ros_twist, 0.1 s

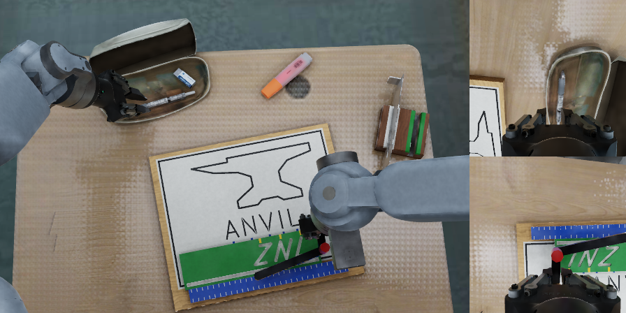R 333 -110 76, 1 0 -100, -12 99 0, 14. L 594 199 59, 15 -47 -87, 96 27 1, 23. Camera 110 50 1324, 28 -1 -96, -4 -100 0

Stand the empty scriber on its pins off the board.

right_twist: {linear: {x: -0.021, y: -0.129, z: -0.010}, angular: {x: 0.07, y: -0.03, z: 0.43}}
right_gripper: {position: 0.000}
left_twist: {linear: {x: -0.119, y: -0.076, z: 0.013}, angular: {x: 0.04, y: 0.05, z: 0.01}}
left_gripper: {position: 0.030}
